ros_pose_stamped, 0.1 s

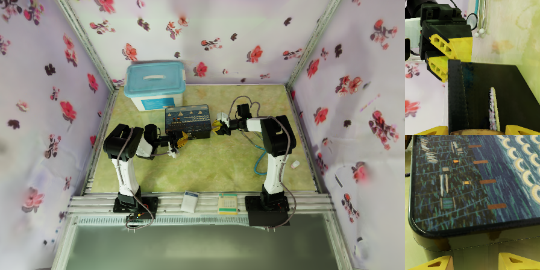R 390 -69 66, 9 92 -37, 99 -6 9, 23. L 318 79 73, 21 -97 -15, -17 11 -98, 29. Camera -165 -3 950, 50 -1 -87, -1 -100 0
right_pose: {position: {x: 0.3899, y: -0.0693, z: 0.0657}, orientation: {x: -0.587, y: -0.584, z: -0.433, w: 0.356}}
right_gripper: {position: 0.0227}
left_pose: {position: {x: 0.3185, y: 0.0791, z: 0.0732}, orientation: {x: -0.136, y: 0.745, z: -0.653, w: 0.024}}
left_gripper: {position: 0.0293}

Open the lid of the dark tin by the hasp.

right_pose: {position: {x: 0.3685, y: -0.0490, z: 0.0705}, orientation: {x: -0.559, y: -0.595, z: -0.422, w: 0.394}}
right_gripper: {position: 0.0226}
left_pose: {position: {x: 0.3042, y: 0.0607, z: 0.0658}, orientation: {x: -0.130, y: 0.721, z: -0.680, w: -0.021}}
left_gripper: {position: 0.0193}
